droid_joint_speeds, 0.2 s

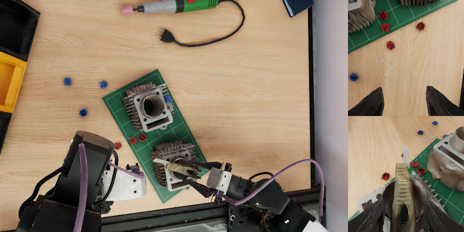R joints 46 59 17 9 -19 -12, 169 -47 112, 31 80 -51, 93 -36 1, 41. L joints -22 73 60 -68 19 63, 191 168 156, 1 -34 -94, -100 -6 1, 43. Camera 306 207 714, 0 -33 -94, -2 -94 33

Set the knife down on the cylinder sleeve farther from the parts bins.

[-0.14, -0.49, 0.18, -0.72, -0.12, -0.08, 0.55, -0.15, 0.05, -0.05, 0.37, -0.03, -0.65, 0.55]
